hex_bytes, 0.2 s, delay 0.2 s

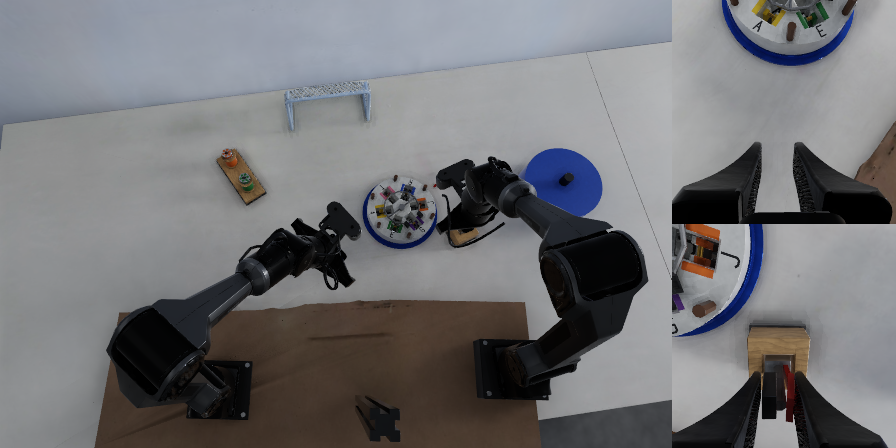R 268 919 320, 4 100 2, 90 -4 42, 21. L -13 909 254, 30 92 26, 65 0 -76, 24. Camera 991, -1 95 33, 100 1 0

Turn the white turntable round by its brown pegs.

80380579780080080066175272773D86F8166EAC33
